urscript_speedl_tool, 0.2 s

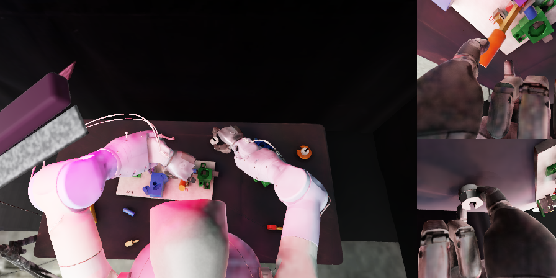R 28 1177 515, -39 90 21, 1 23 -97, 29, tips -52 -70 199, -48 -108 200, -28 -74 101, -8 -76 93, 11 -84 84. L -97 1045 314, 0 99 12, 100 1 -10, 37, tips -50 72 196, -48 119 196, -28 79 96, -7 80 91, 12 87 82. Camera 1201, 0 91 41, 100 0 0

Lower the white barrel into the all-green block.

speedl(in_tool([-0.002, -0.002, -0.006, 0.00, 0.00, 0.00]), a=5) # right
rq_move(255) # right
set_thumb([0.000, 0.000, 0.000]) # right
set_index([0.000, 0.000, 0.000]) # right
set_middle([0.000, 0.000, 0.000]) # right
set_ring([0.000, 0.000, 0.000]) # right
set_little([0.000, 0.000, 0.000]) # right
speedl(in_tool([0.000, 0.000, 0.000, 0.00, 0.00, 0.00]), a=5) # left
rq_move(152) # left
set_thumb([0.000, 0.000, 0.000]) # left
set_index([0.000, 0.000, 0.000]) # left
set_middle([0.000, 0.000, 0.000]) # left
set_ring([0.000, 0.000, 0.000]) # left
set_little([0.000, 0.000, 0.000]) # left
